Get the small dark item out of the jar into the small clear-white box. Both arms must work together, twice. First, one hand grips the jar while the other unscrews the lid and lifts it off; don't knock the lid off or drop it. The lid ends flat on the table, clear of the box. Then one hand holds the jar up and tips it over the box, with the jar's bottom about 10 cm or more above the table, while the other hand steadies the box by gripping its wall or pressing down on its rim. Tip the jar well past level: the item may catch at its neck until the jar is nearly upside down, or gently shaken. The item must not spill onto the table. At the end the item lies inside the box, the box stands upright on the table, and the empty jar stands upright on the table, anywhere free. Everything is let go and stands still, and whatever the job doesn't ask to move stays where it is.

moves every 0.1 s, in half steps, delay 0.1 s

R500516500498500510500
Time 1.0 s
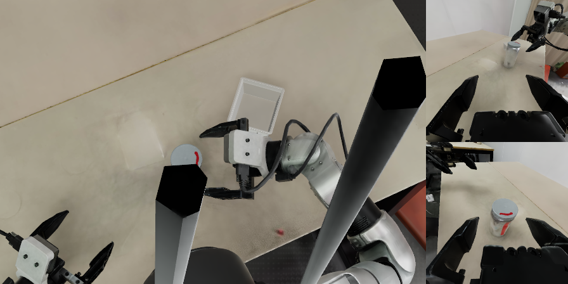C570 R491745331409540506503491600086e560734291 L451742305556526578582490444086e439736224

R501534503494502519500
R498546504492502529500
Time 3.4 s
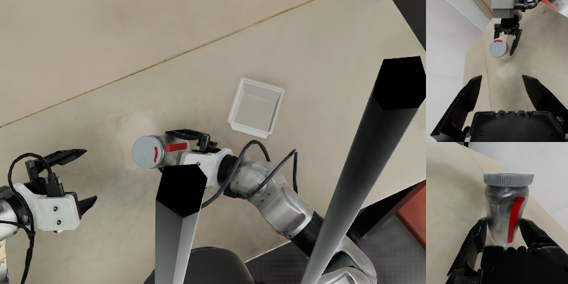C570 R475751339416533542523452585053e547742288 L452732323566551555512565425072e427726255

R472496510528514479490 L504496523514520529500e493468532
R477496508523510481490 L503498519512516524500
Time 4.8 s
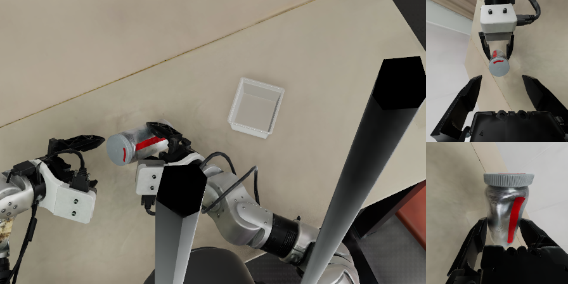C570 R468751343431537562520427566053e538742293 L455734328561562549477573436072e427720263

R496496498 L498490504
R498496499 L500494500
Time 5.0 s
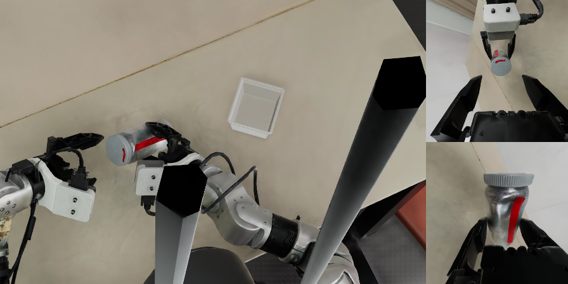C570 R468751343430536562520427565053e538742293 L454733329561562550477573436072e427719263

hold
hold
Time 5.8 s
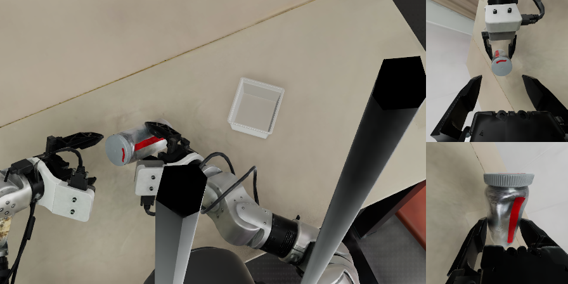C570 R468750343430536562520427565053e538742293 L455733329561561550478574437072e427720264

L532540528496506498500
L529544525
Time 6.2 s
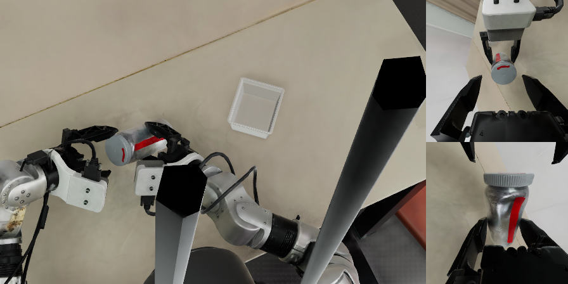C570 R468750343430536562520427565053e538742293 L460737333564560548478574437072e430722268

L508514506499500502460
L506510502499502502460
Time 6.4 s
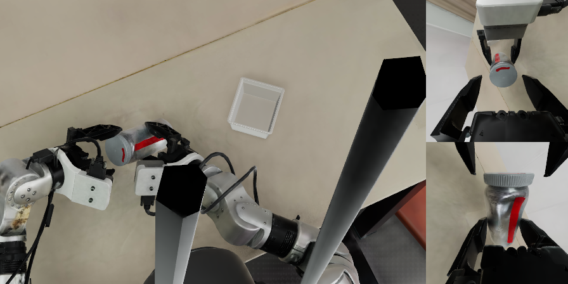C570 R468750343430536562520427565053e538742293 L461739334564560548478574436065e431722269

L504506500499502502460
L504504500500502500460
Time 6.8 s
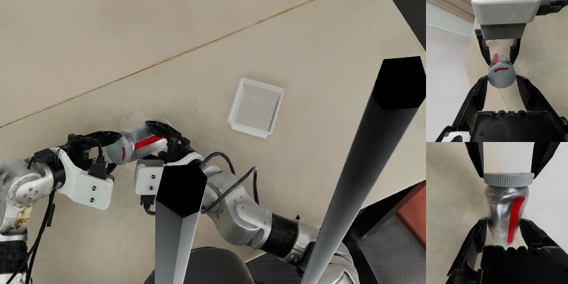C570 R468750344431535563521426564053e538742293 L461739334564560548478574436050e431722269

L504504500475478481490
L503502499452456463490
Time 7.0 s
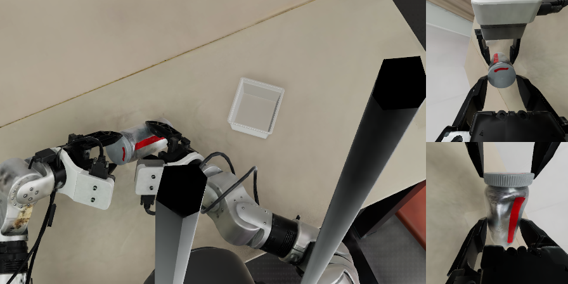C570 R468750344431536563520427565053e538742293 L461740334563561548479573435050e431722269

L503498499428432443490
R496496498 L500498500418424436490
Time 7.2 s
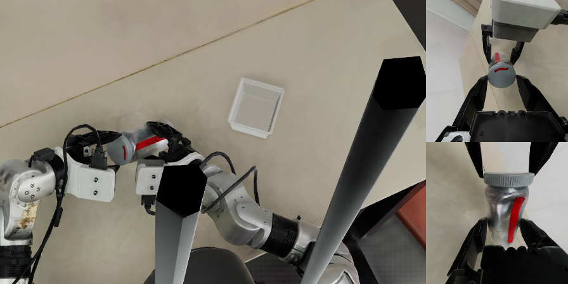C570 R468751344431537562520427565053e538742293 L461740335563561548497563423050e431723268

R496498498 L500498500413418432490
R497500497 L501500498413418432490
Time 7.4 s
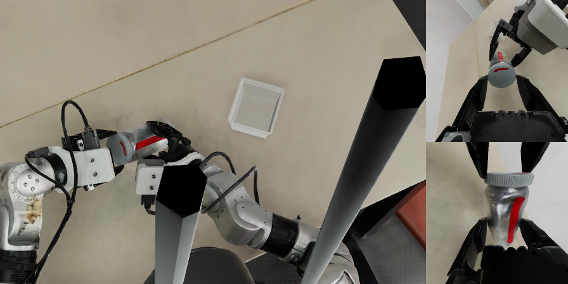C570 R468751344431536563520427565053e538742293 L461740335564561548527541413050e431724267

R497500497 L501500498412418434490
L501502498412418434490
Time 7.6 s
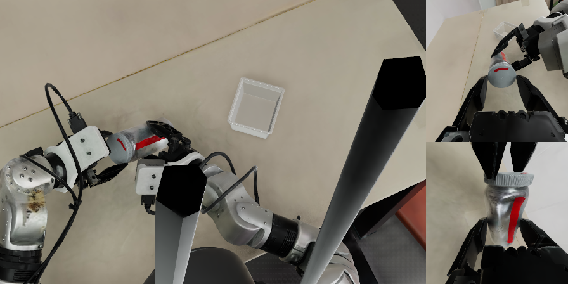C570 R468750344431536563520426565053e538742293 L461740335564560548553510416050e432724269

R497500497 L500502496432438449490
R497500497 L498502495451456462490
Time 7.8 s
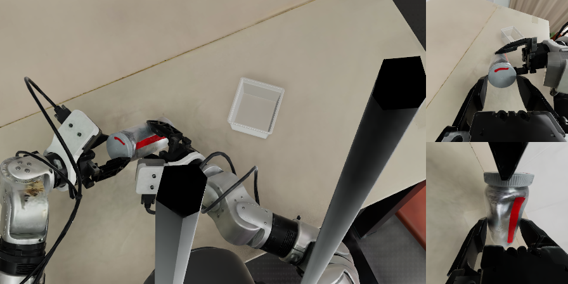C570 R469750344431536563521426564053e538742293 L461740335564560548571480432050e434723272

R497500497 L493494491475478481490
L487488488489490491490
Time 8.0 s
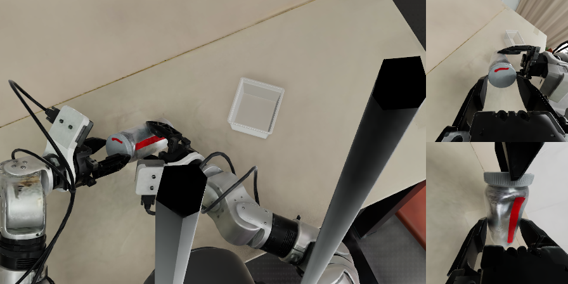C570 R468750343431536562520426565053e538742293 L460740335564560548575464444050e435722274

L477478482
R505502504 L470470479
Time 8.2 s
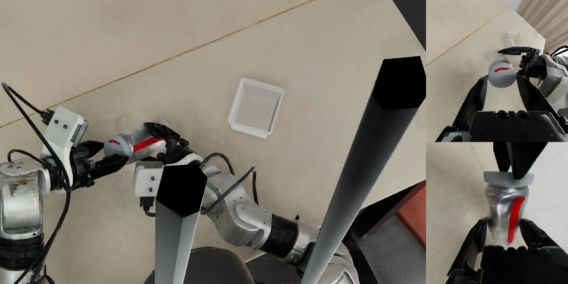C570 R467750343429535561520426565053e538742293 L459739334564560547576461448050e434722274

R508504507 L476476486
R508504507 L495486491
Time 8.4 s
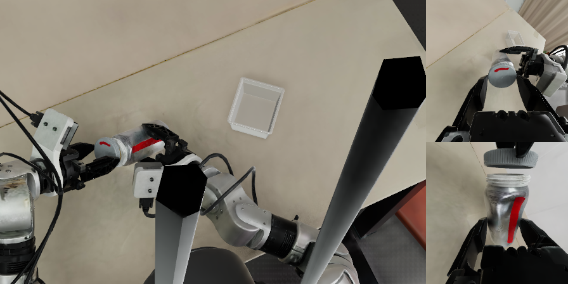C570 R467750342429535561519427565053e538742293 L456737332563561548577461448050e432720272

R506502507 L503494497
R505502504 L501494498
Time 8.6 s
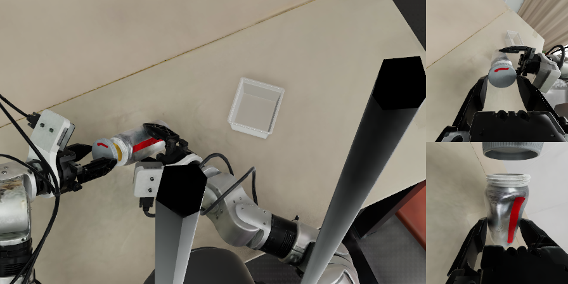C570 R467750343429536561520427565053e538742293 L456736332564561548576461448050e432720272

R503500503 L500494500
R503500503 L500496500
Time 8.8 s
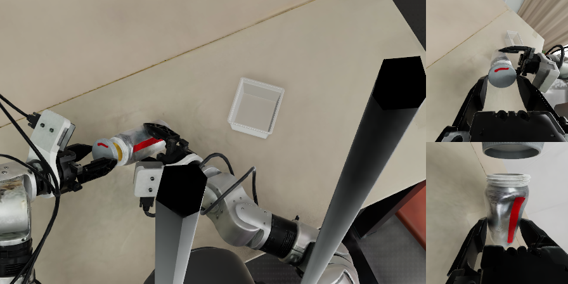C570 R467750343430536561520427565053e538742293 L456736332564561548576461448050e432720272

hold
hold
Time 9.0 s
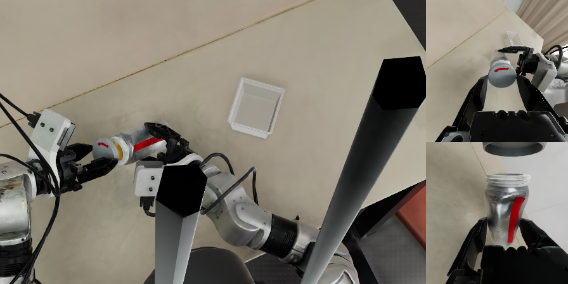C570 R468750343430536562520427565053e538742293 L456736332564560548576461448050e432720272

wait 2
R507488503502502501490 L490500494495502511490
R514478508504502500490 L481502488490504520490
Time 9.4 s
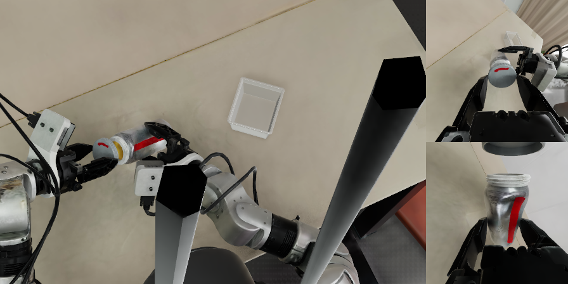C570 R468750343430536562520427565053e538742293 L456735332564560548576461447050e432719272

R538468518507504499490 L485524489482508529490
R556464527512504498490 L493550495476508533490
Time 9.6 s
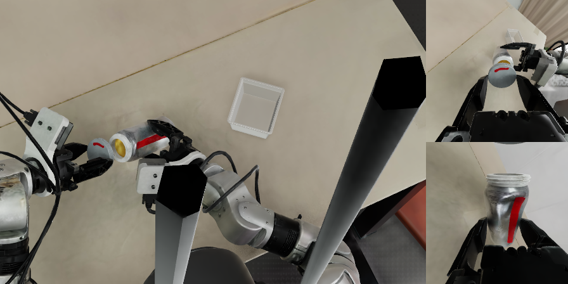C570 R470749344431535563520426564053e540742294 L454734331561565545577465447050e431716272

R568468534512506498490 L498564499474508537490
R569474532512504498490 L500566500474510537490
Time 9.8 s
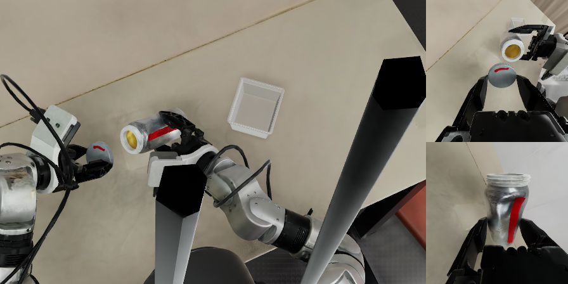C570 R475746347433534566521423561053e543741294 L454738331555574539579469447050e431714274

R570478535512504498490 L500564500476510538490
R572480536512504498490 L499564502475510540490
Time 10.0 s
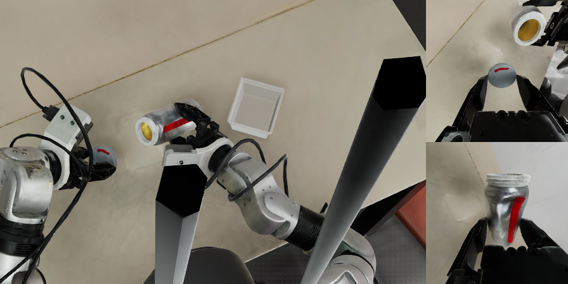C570 R482744350434533568520421558053e548739294 L454743331548582532580474446050e433712277

R572482536511506500490 L497562501475508540490
R575486539511506500490 L496562500477508540490
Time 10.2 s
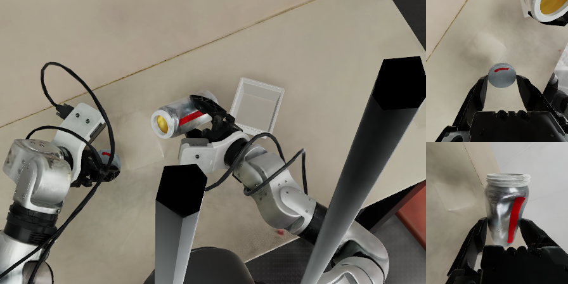C570 R486743353435531569520419555053e551738293 L455747331542587527581478445050e435711279

R577488540513506499490 L492562499477508540490
R578488543513506499490 L492560499477508540490
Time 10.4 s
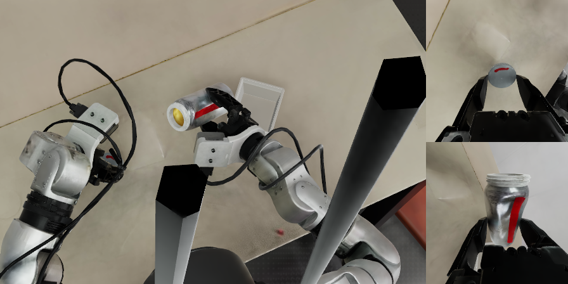C570 R493742356436530571520417553053e555736292 L455751331533592519581483444050e438711282

R578490541513508499490 L489558500476508542490
R580492541512508498490 L487558499476508542490
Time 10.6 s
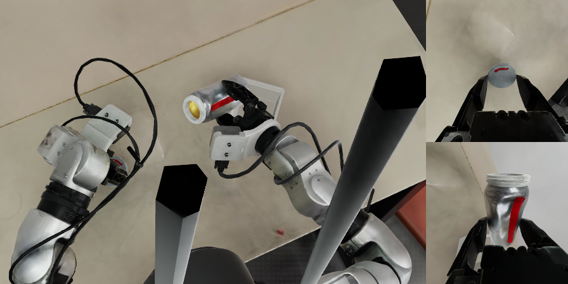C570 R499742359438527573520415549053e559735291 L456756331523597512581488442050e442710285

R582494542512508498490 L483554499481506536490
R582494542512508498490 L478552500488504530490
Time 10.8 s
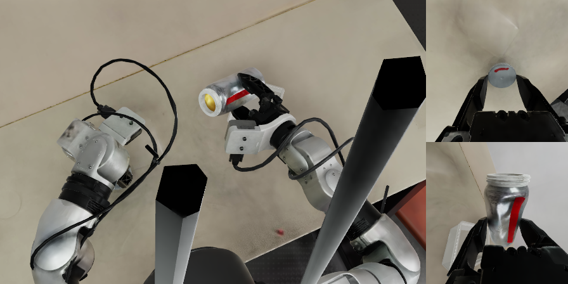C570 R507742363440525576520413545053e562733290 L457763331511599503580493440050e450711289

R582496542512508498490 L478538500494500519490
R585498541512508498490 L485530500497500514490
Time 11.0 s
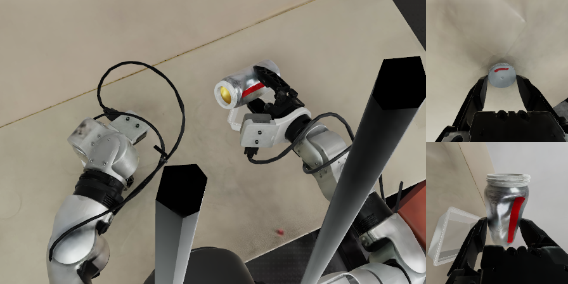C570 R513742366441523578520411541053e564731290 L456766331505600500579496439050e454712290

R587500542512508498490 L486518498499500508519
R587500542513508499490 L490512498500502506519
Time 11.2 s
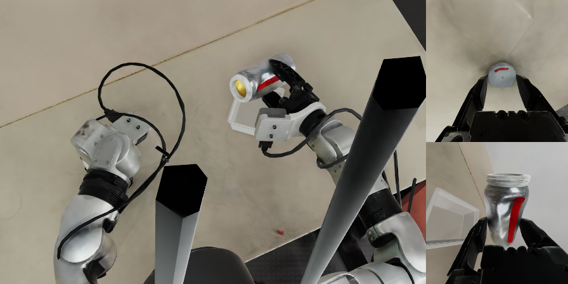C570 R518742369442521579520410539053e564730290 L456768332503600500580497440050e456712291

R575500537511508500490 L496478500504502502516
R568502530509506499490 L507450505510502496500
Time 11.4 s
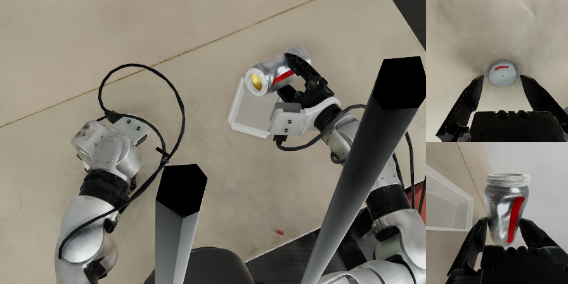C570 R526743373444518581520408534053e565728292 L455769332503600500579498439066e455713291

R544500518505504498490 L528436511518504488469
R527498509 L555438518524506479469
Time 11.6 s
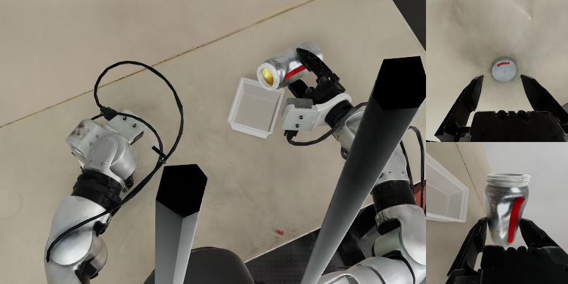C570 R530743375445516582520408532053e564727293 L455764332504600503579499439061e452711290

R512498503 L553452518522506483481
R512496503 L557460523523504481500
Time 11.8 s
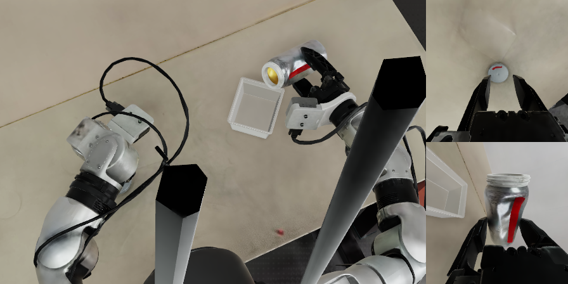C570 R531743376445516582520407532053e564727294 L460759334511599510578498437038e450710289

R512496503 L564468524524504479500
R512496503 L558474522521504480500
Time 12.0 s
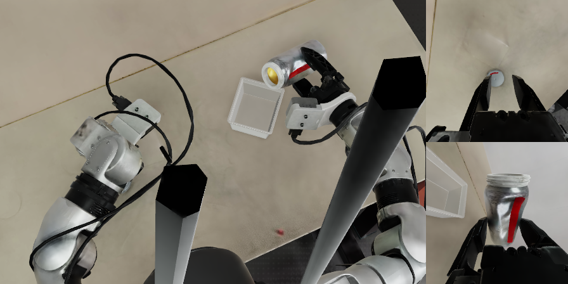C570 R532743376445516582520407532053e564727294 L465756335516597516577498436036e449710289

R507498503 L564476524524504479500
R507498503 L570478529526504478500
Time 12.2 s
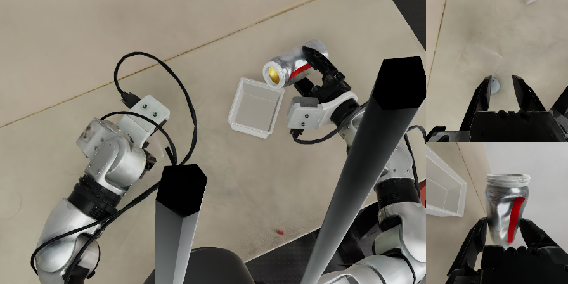C570 R532743376445516582519407531053e564727294 L469754337521595521576497435036e450711289

R506498502 L562482528523504481500e511516500
L561482531525504482500e513518499
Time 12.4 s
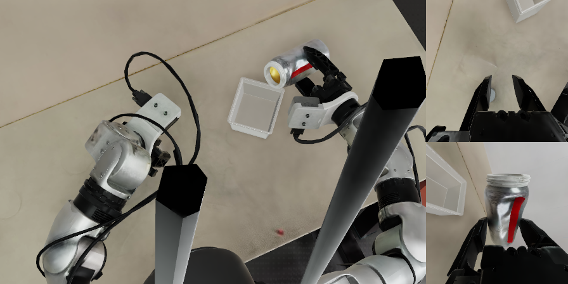C570 R533743376445516582519407531053e564727294 L476752339529591529575497434036e451714289

L570488529524506478500
L567488527524506479500
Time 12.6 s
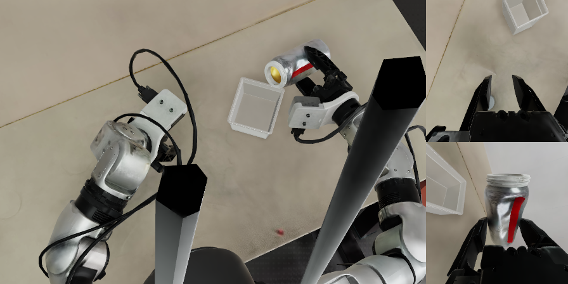C570 R533743376446516582520407531053e564726294 L481751342534588534574497433036e452715289

L568488530526506478500
L569490532528504479500
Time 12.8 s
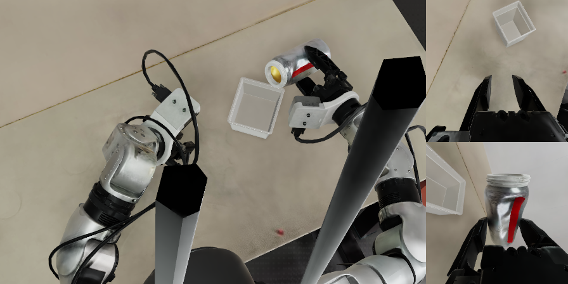C570 R533743376446516582520407531053e564726294 L487750344541582539573496432036e455718289

L563494530525504482500
L563494532525504482500
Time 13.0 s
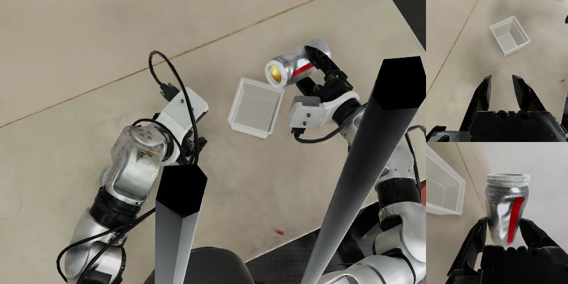C570 R533743376446516582520407531053e564726294 L493750346547576544572496430036e457721288

L563498532525504482500
L559504531523504481500
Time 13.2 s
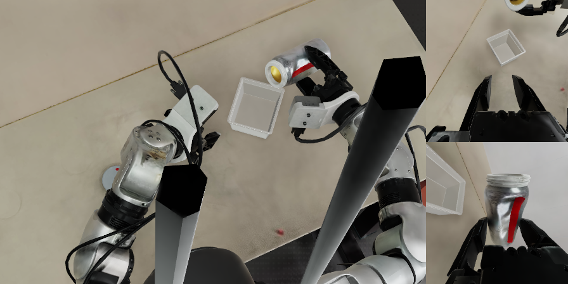C570 R533743376446516582520407531053e564726294 L496749348550572548571497430036e459723288

L541500521518504488500
L531502519515504491500
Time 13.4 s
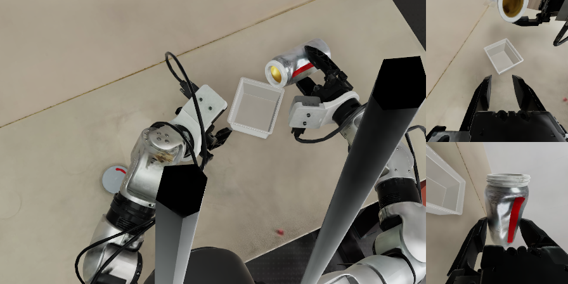C570 R533743376446516582520407531053e564726294 L502750351556565552570497429036e462725287

L533506515512504492500
L535508514512504492500
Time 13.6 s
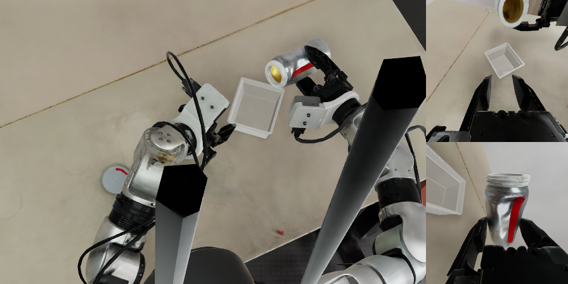C570 R533743376446516582520407531053e564726294 L504750353557561555570498429036e463726287

L530508512511504494500
L527506509509504495500
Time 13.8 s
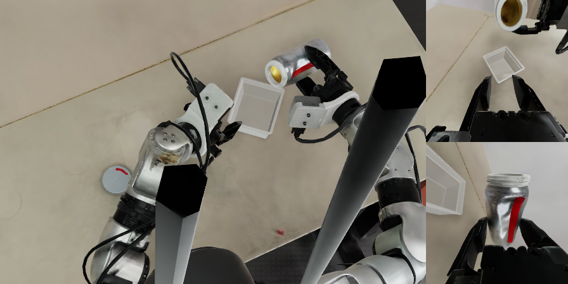C570 R533743376446516582520407531053e564726294 L506750355559558556570498428036e464726287

L526506506509504495500
L524506505507502494500
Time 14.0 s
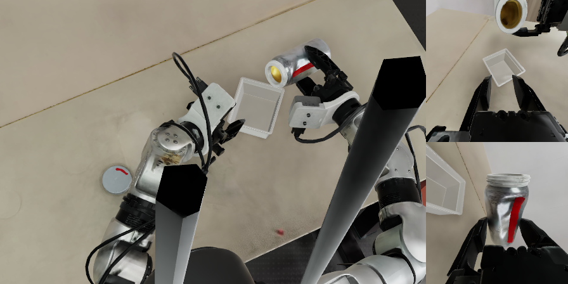C570 R533743376446516582520407531053e564726294 L507751356560556557569499428036e465726287

L524504505509502495500
L524504505506504496500
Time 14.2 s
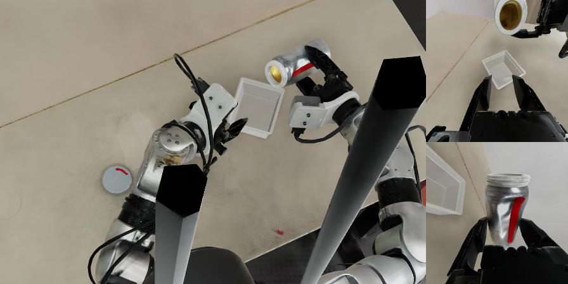C570 R533743376446516582520407531053e564726294 L508751357561553558569499428036e466727287

L521504502505504498500
L516502498
